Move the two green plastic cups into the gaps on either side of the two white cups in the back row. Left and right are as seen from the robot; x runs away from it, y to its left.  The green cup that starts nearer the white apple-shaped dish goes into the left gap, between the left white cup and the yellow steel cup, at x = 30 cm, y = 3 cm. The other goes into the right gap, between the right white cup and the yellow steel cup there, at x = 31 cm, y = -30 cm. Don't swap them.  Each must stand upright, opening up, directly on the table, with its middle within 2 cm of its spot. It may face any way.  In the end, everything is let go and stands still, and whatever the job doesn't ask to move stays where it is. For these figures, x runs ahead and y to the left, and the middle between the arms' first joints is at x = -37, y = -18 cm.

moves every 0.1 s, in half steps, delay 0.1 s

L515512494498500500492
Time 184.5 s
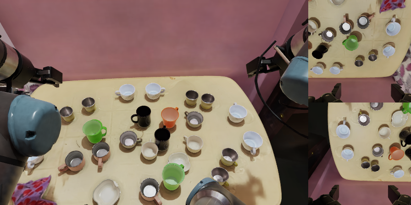C551 R577612372496588548400500492088 L421610359495586550400499493088

L530524491496500499492
L565554479492500497484
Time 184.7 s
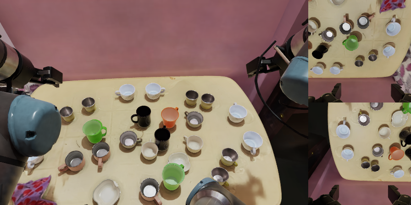C551 R577612372496588548400500492088 L422610359495587550400499493088

L593578469489500496484
L623604458483500495481
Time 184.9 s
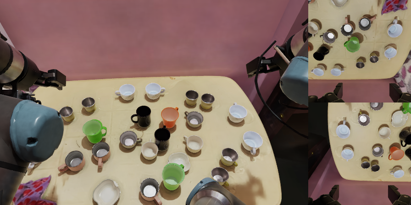C551 R577612372496588548400500492088 L426614358496587548400499493080

L644622452477500492485
L657634446473500491481
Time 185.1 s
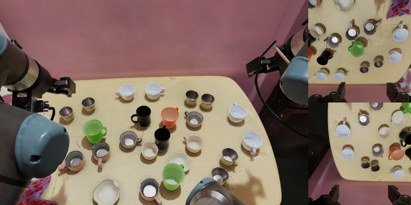C551 R577612372496588548400500492088 L436622355498590544400501493070

L664640443469500491485
L666644441467500490482
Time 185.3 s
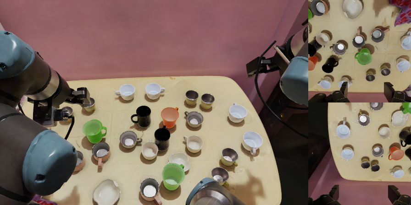C551 R577612372496588548400500492088 L444628352499592540400502493064

L669646439465502490485
L671646440463502490481
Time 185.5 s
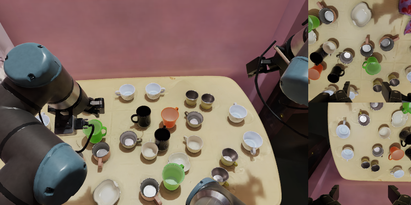C551 R577612372496588548400500492088 L456639348502595531400504493055

L671646438461502489485
L673646438464500488484
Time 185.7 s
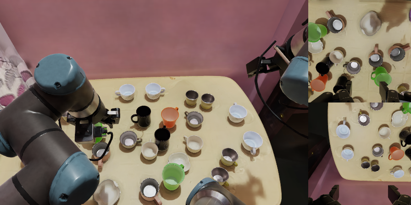C551 R577612372496588548400500492088 L464646346504597526400506493049

L673646438464500488487
L673646438467500490492
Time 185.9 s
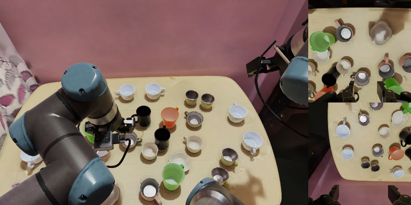C551 R577612372496588548400500492088 L477657341507598516401508492040

L671646440469500491495
L660642444473500491500
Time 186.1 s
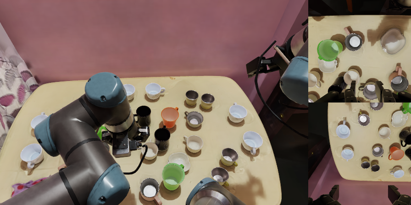C551 R577612372496588548400500492088 L485663339508599511401509492036

L649638446477500492500
L621628458483500495500
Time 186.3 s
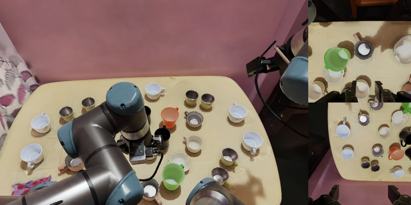C551 R577612372496588548400500492088 L494672336510599506401511491036

L597620466489500496500
L567602477492500499500
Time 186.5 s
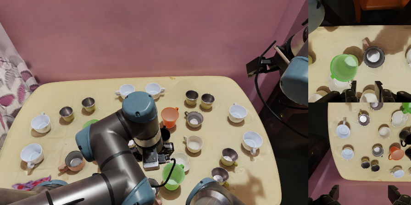C551 R577612372496588548400500492088 L503681333511599502401511491036

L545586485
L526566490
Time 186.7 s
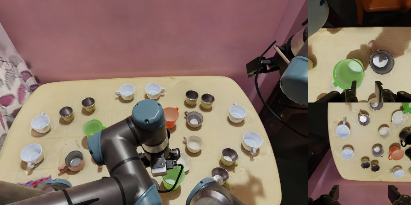C551 R577612372496588548400500492088 L506686332511599501401511490036

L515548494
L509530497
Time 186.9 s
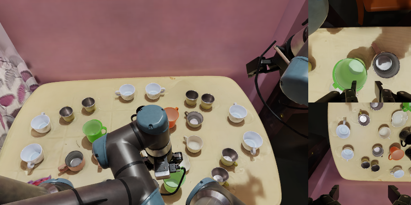C551 R577612372496588548400500492088 L507689332511599501401511490036

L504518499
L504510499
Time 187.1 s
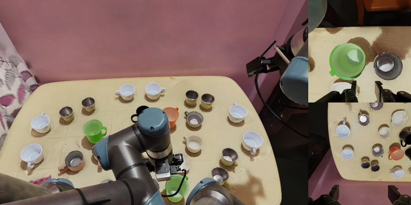C551 R577612372496588548400500492088 L507691331511599501401511490036

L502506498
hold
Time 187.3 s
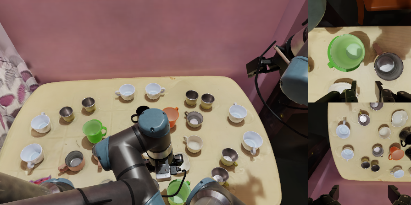C551 R577612372496588548400500492088 L507691331511599501401511490036

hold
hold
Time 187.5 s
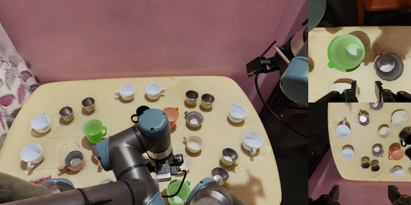C551 R577612372496588548400500492088 L507692331511599500401511490036

hold
L503500480
L504500462
L506500438
L508500418
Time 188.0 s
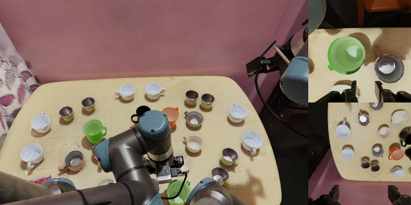C551 R577612372496588548400500492088 L508692328511599500401511490036

L506500420
L505500426
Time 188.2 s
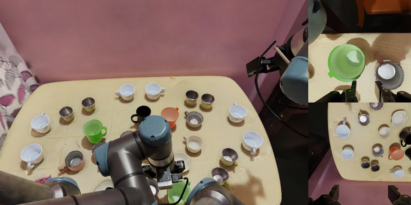C551 R577612372496588548400500492088 L508692323511599500401511490036

L503500444
L501500458
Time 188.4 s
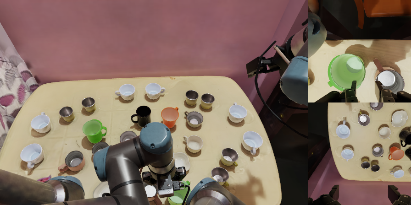C551 R577612372496588548400500492088 L509692319511599500401511490036

L500500474
L501500484
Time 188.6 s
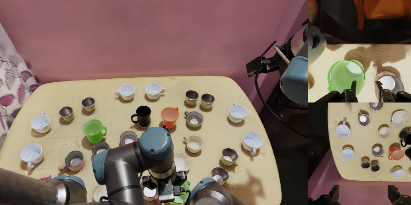C551 R577612372496588548400500492088 L509692317511599500401511490036

L499500492
hold
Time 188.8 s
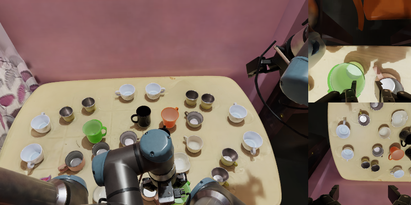C551 R577612372496588548400500492088 L509692316511599500401511490036

hold
hold
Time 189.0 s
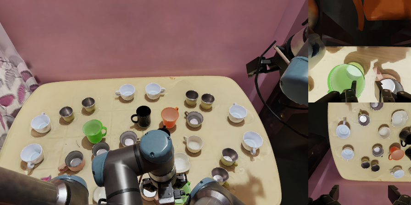C551 R577612372496588548400500492088 L509692316511599500401511490036

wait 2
L502506500
L502514500
L504522501
